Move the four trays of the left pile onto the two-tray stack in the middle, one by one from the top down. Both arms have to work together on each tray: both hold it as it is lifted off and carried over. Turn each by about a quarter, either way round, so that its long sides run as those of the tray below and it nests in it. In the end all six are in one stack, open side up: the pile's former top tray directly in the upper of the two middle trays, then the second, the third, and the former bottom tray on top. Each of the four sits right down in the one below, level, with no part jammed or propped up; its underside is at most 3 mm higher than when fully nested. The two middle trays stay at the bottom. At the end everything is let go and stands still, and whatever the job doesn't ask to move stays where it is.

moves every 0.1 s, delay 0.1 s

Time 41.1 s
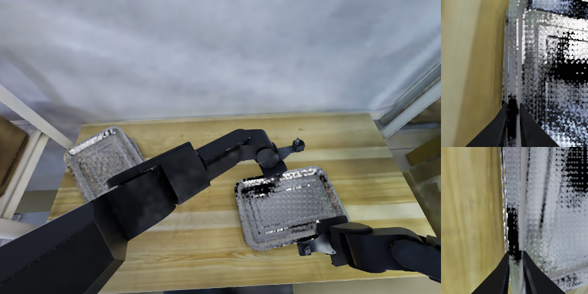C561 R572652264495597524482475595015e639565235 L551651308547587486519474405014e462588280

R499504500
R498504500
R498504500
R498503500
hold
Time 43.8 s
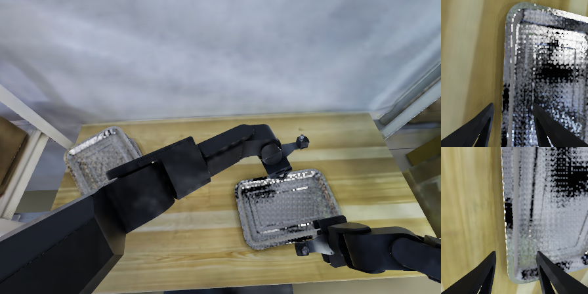C561 R571648264496597522481477596047e639565235 L551645309544589487522476406048e461586282

R492472527501488499500 L482476502500489500500
R490482527500487499500 L478489498498488501500
R485487526500486500500 L477495496498488501500
R483492526499486501500 L475498499499487502500
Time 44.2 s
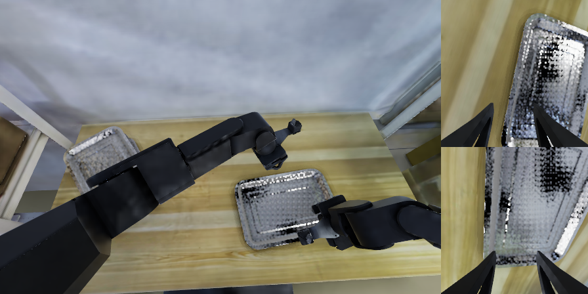C561 R568638273494598521464478591047e639562243 L543636312543590495539477411048e452587279

R486497524498487500500 L475498500500487502500
R489498525499487498500 L475499500499487501500
R488497524499486499500 L475499500499486501500
R487497525499486499500 L474499501500486502500e480504488
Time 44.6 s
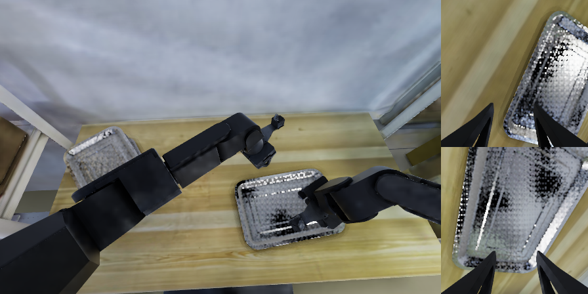C561 R561637282489598517446480582047e634565253 L534635314540592503557478421048e446590274

R491498527500487498500 L475499500500487501500e480502490
R489498527500487499500 L474500500500488501500
R490497525499486499500 L475501498499487501500
R490497525500486499500 L475501499500486500500
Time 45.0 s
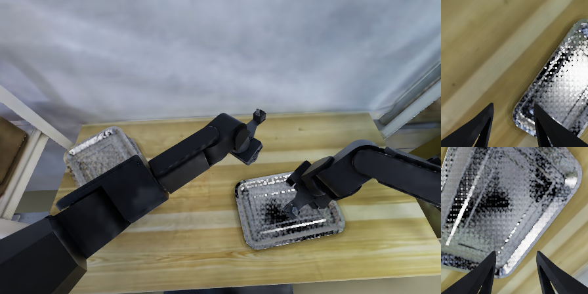C561 R555636291486598513431481570047e628565264 L524634317536593511573480435048e440591271

R490497526500486499500 L474499501501486500500
R489497524499486499500 L472500501500486500500
R490497525500486498500 L473500501500487500500e484501488
R491497525501485498500e483473536 L473500502501486500500e484500489
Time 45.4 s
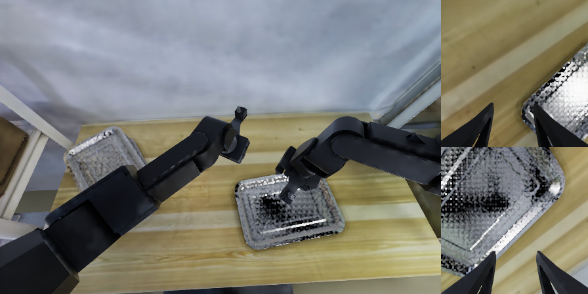C561 R549635301482598509418480554047e621561276 L515634319532593519585480452048e436594265

R491497525500486499500e483471535 L473500502501487500500
R494497526501486498500 L475501499501487499500
R493498525501486498500 L474500500501486499500
R493499523500486498500 L472500500501487499500
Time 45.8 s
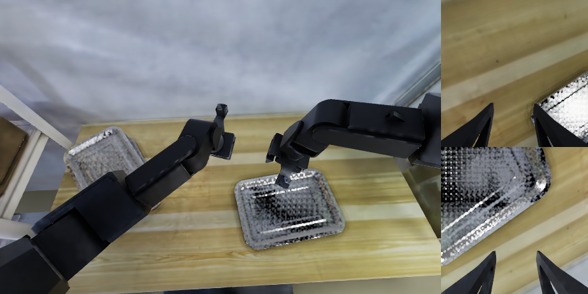C561 R542634310479598505409478535047e613552289 L505633321528592527593481470048e431594262

R493498526501486499500 L473499502502487499500
R495498527502487499500 L472500502502486499500
R497498527502487498500 L473501501502486498500
R496498525501488499500 L473501501502487498500
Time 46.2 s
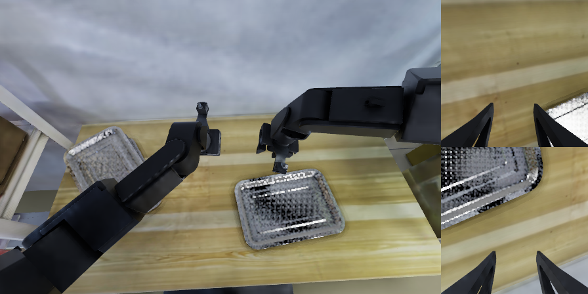C561 R536634319476597501404476514047e605544297 L495632323524591535597479489048e429596256

R497498524501490499500 L476501500502489499500
R500499520502493498500 L481500500501492499500
R502499516502495498500 L485500499501494499500
R501498513501495499500 L485501499501494499500
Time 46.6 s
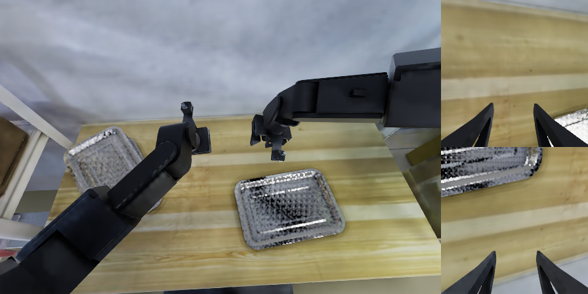C561 R532633326474597498403474499047e599540302 L488632325520589541597477502048e427597252

R502498513501496499500 L486503497500495499500
R503498512501497499500 L488503496500496499500
R504498509501498498500 L490502496500497500500
R503498509502497498500 L491502496500497499500
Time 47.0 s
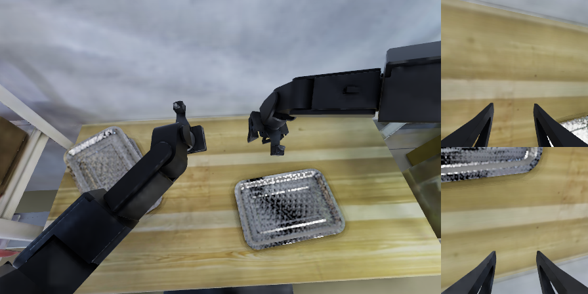C561 R531633329473596496404473493047e596539304 L485631326519588544597476508048e427598250

R501497510502496499500 L490502497500497499500
R501497510501497499500 L489502496500496499500
R504498508 L492502496
R506498506 L495503495
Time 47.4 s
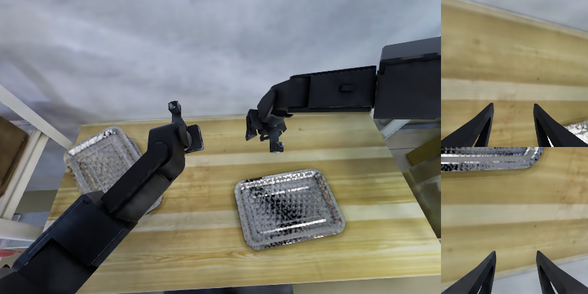C561 R529633331473596496405473488047e594538304 L482631327517587546596475512048e427598249

R506498503 L496503495
R506498503 L496503495
R505498503 L496503495
R504498503 L496503495
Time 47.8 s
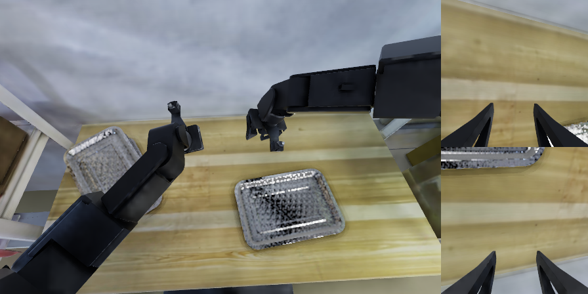C561 R530633332473596496404473488047e594538305 L482631326517587546596474512048e426598248

R503499502 L497502497
R503499501 L498500499
R502499501
R502499501
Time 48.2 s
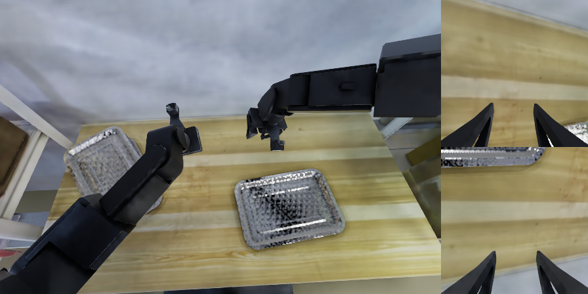C561 R530633332474596496404474488047e594537305 L481632325517587545596474513048e426598247

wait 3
B500500506
B501501511
B502501516
B503502519
B504503520
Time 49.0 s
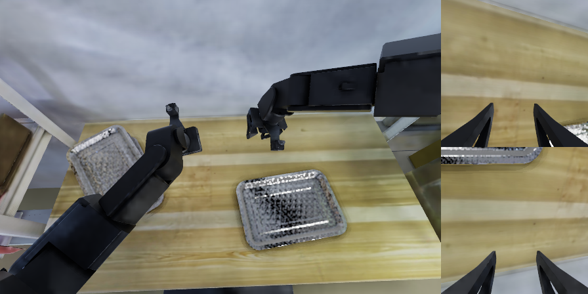C561 R530633332474596496404474487047e594537305 L481632325517588545596474513048e426598247

B505504520
B505504520
B505504520
B505504519
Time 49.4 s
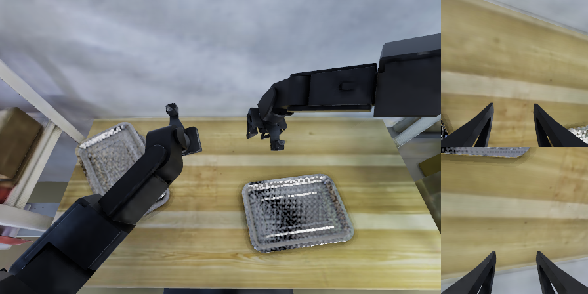C561 R530633332474596496404474487047e594537305 L481632325517588545596474513048e426598247

B505504519
B505504520
B506504520
B506504520
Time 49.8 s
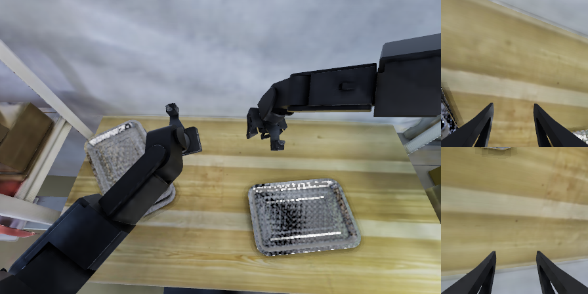C561 R530633332474596496404474487047e594537305 L481632325517588545596474513048e426598247

B506504520
B506504519
B505504519
B505504519
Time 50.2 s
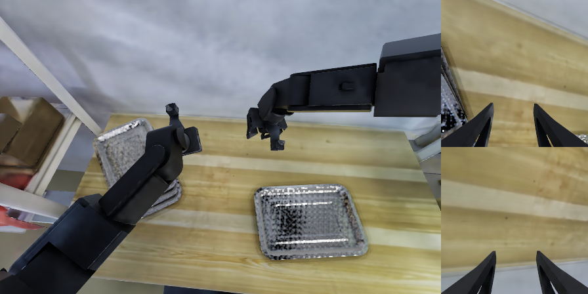C561 R530633332474596496404474487047e594537305 L481632325517588545596474513048e426598247

B505504519
B505504520
B506504520
B506504520
